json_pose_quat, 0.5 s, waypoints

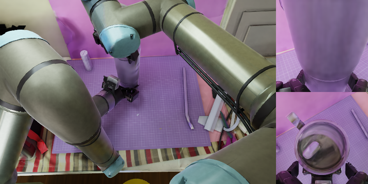R 518 44 246, 18 -10 -98, -51 -86 0, 88. L 545 26 42, 75 -43 -49, -50 -87 0, 78. Camera 8 -32 843, 52 2 -85, 0 -100 -2
{"right": {"position": [0.518, 0.044, 0.246], "rotation": [0.025, 0.959, -0.264, 0.101], "gripper": 0.088}, "left": {"position": [0.545, 0.026, 0.042], "rotation": [0.129, 0.835, -0.223, 0.486], "gripper": 0.078}}

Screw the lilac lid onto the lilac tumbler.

{"right": {"position": [0.503, 0.023, 0.292], "rotation": [0.028, 0.957, -0.270, 0.101]}, "left": {"position": [0.528, 0.036, 0.053], "rotation": [0.128, 0.837, -0.225, 0.482], "gripper": 0.088}}
